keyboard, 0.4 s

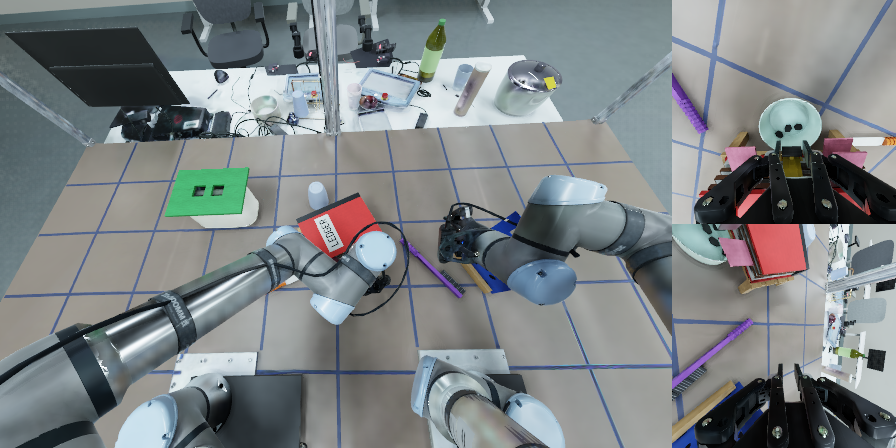R 287 600 273, -4 74 67, -4 -67 74, 21. L 23 720 203, -11 97 22, -90 0 -43, 37. Camera 810, -4 91 42, 100 5 0

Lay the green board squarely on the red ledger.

L> d3 r38 s6 x1
